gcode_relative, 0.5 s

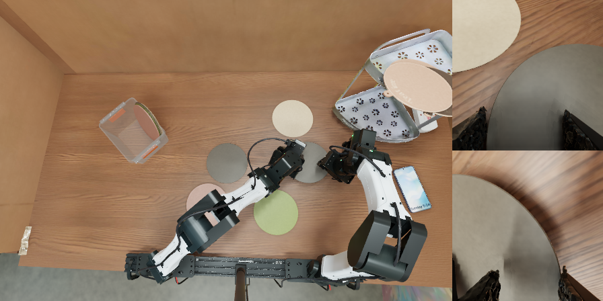R 340 -302 55, 15 21 -97, -57 -78 -26, 42. L 395 -198 36, 59 -52 -62, -56 -82 15, 54. Camera 152 -10 945, 27 7 -96, 3 -100 -6

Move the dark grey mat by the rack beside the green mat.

T1 G91 G1 X5.2 Y68.3 Z-0.3 A0.7 B0.4 C0.0 S40.7
T2 G91 G1 X3.2 Y63.1 Z2.8 A-0.3 B-0.2 C-1.0 S53.0
